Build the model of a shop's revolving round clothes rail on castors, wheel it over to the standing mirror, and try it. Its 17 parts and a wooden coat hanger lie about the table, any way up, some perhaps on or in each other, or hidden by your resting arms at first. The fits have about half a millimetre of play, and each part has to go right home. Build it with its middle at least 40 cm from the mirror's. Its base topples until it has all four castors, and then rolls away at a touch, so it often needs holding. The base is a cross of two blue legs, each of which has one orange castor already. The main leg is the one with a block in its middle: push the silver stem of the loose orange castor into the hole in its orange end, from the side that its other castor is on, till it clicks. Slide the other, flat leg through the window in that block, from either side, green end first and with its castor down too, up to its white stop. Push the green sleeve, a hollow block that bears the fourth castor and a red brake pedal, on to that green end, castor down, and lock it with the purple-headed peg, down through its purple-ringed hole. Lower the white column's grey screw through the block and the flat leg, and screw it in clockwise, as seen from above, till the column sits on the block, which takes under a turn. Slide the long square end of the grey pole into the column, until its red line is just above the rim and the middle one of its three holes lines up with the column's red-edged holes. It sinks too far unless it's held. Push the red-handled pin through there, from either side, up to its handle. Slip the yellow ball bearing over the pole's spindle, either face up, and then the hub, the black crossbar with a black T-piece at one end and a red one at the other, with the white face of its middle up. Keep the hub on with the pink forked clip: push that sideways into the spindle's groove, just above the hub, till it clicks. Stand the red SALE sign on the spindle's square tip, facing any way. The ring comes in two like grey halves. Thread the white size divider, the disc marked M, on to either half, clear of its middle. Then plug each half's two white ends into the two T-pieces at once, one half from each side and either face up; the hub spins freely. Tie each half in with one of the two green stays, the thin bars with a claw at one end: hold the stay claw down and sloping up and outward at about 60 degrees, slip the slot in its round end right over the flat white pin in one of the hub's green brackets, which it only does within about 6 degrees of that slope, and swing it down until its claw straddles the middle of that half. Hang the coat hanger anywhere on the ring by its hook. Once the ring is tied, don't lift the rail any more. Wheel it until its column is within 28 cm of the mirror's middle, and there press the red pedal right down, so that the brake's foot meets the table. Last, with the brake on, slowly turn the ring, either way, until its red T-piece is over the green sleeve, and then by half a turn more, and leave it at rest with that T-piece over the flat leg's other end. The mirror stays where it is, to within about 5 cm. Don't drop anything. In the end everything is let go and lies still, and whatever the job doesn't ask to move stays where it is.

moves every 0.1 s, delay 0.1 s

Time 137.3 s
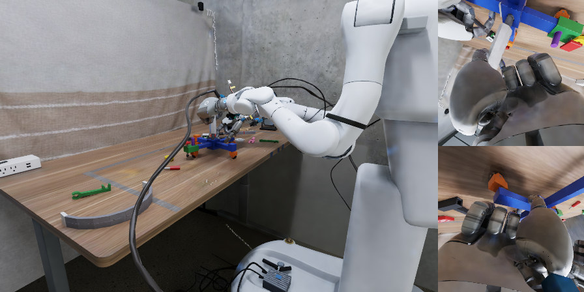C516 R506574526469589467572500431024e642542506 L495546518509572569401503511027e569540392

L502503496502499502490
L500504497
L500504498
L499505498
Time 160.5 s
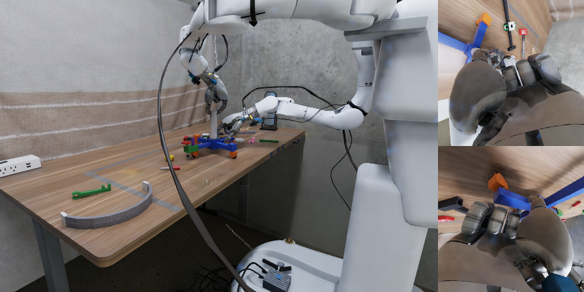C516 R506574526469589467573500431024e642542506 L494540518461579547577500564036e509463413

hold
hold
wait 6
L500499501501487500500
L500499499500482500500
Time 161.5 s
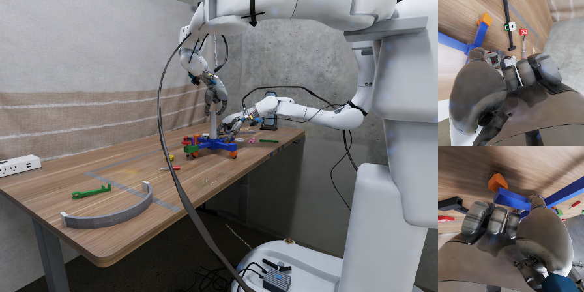C516 R506574526469589467573500431024e642542506 L494540518458578546574500567046e509463412

L503499496500479500500
L503499497500481500500
L503500497500477500500
L502500498500481499500
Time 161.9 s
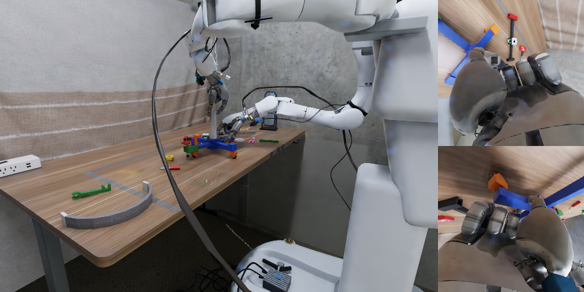C516 R506574526469589467573500431024e642542506 L493540518446578531550500587046e508467402

L505500496500476499500
L501500496500463500500
L507501496500459500500
L511502497501460499500
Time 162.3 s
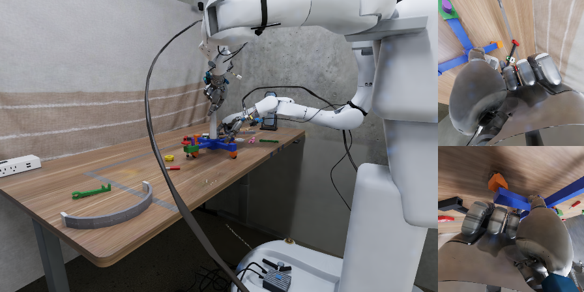C516 R506574526469589467573500431024e642542506 L491540516438578503505500600046e509473397

L512501499501460499500
L511501499501460499500e506531540
L511502500501460498500e509525552
L510504502501477497500
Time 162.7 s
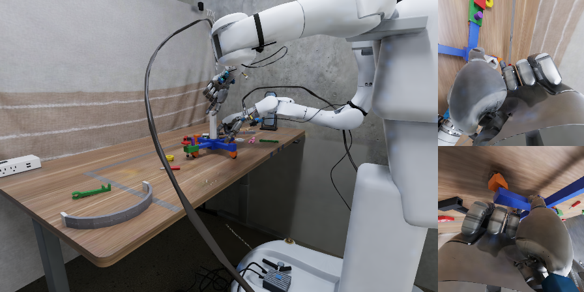C516 R506574526469589467573500431024e642542506 L492539514450578463440499580046e511483407

L506503503500495499500
L499502498
L500501498
hold
